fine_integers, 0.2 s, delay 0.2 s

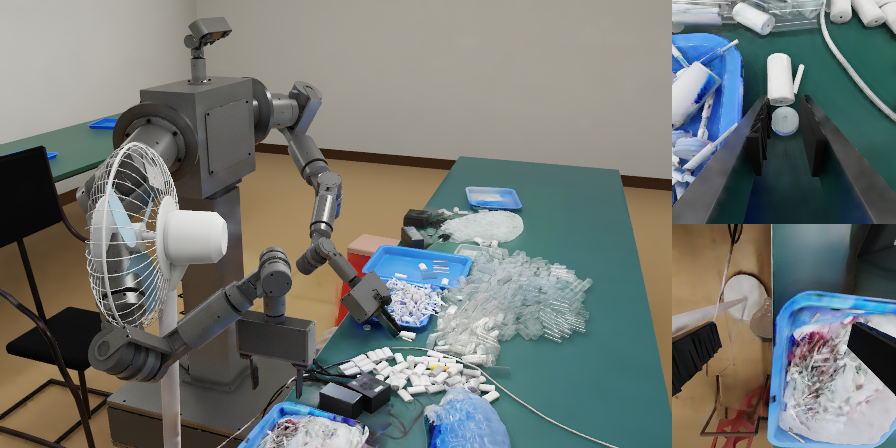R 407 -532 83, 0 -1 -100, 100 3 0, 96. L 556 -86 17, 71 -6 -70, -8 -100 0, 19. Camera 936 -1617 900, -32 88 -34, 94 34 0
40674,-53196,8346,21891,22483,-154,9585,55612,-8582,1662,28685,-1110,11968,1932

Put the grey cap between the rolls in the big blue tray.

40674,-53196,8346,21891,22484,-154,9574,55512,-8347,5516,28627,-1115,12086,818
